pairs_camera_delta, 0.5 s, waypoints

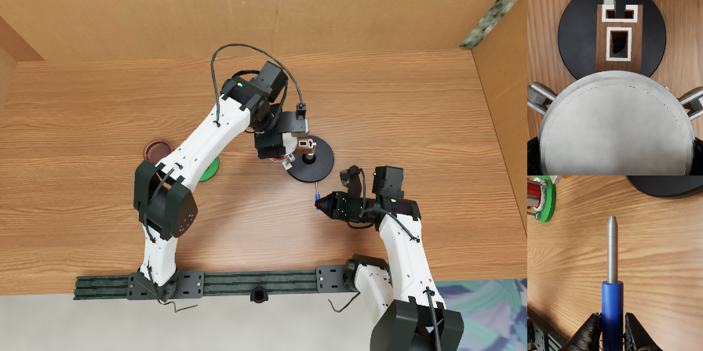R 151 76 815, -68 -3 73, 71 23 67, 11. L 39 -91 812, 37 28 89, 6 95 -32, 88. Camera 907, -1 -32 -95

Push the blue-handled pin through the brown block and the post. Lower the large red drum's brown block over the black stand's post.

R: position x=-1 y=+0 z=-2 rotation rx=+0.6 ry=-0.7 rz=+0.2 grip=-11 | L: position x=+13 y=+9 z=-27 rotation rx=+1.9 ry=+2.5 rz=-0.8 grip=-41
